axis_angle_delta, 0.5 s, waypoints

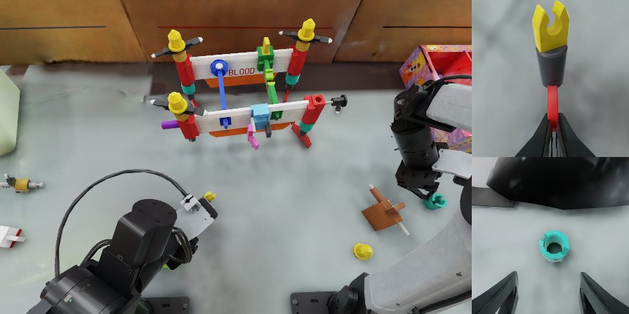R 238 -430 53, -39 -58 -72, -80 60 -4, 54. L 180 107 62, 57 -24 -78, -70 -65 -31, 7. Camera 80 6 553, 43 -1 -90, -3 -100 0

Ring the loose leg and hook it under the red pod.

right position: -0.6 0.1 0.0; rotation: 0.04 1.00 0.04 1.8; gripper: 5.5
left position: 0.0 0.0 0.0; gripper: 0.0
